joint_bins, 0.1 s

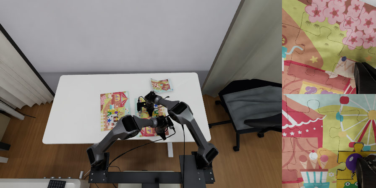R joints 40 141 -100 -2 51 -52, 354 -9 15, 1 0 -100, 100 5 1, 0. L joints -64 135 -85 5 44 -3, 185 -70 15, 1 2 -100, -90 -43 -1, 0. Camera -142 33 1144, 50 2 -87, -1 -100 -2

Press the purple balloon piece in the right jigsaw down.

128 124 128 128 130 128 0 128 124 128 128 132 128 0
